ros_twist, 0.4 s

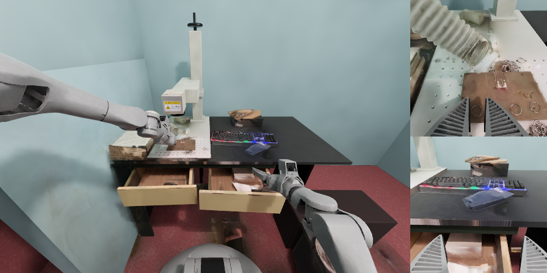R 423 -270 9, 91 0 -41, 0 -100 0, 119. L 611 222 46, 72 -3 -69, -4 -100 0, 24. Base. Camera -121 26 510, 87 0 -50, 0 -100 0

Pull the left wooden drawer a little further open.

right_twist: {linear: {x: 0.000, y: 0.000, z: 0.000}, angular: {x: 0.00, y: 0.00, z: 0.00}}
right_gripper: {position: 0.119}
left_twist: {linear: {x: -0.016, y: 0.006, z: -0.011}, angular: {x: 0.02, y: 0.02, z: -0.01}}
left_gripper: {position: 0.026}
cmd_vel: {linear: {x: 0.000, y: 0.000}, angular: {z: 0.000}}
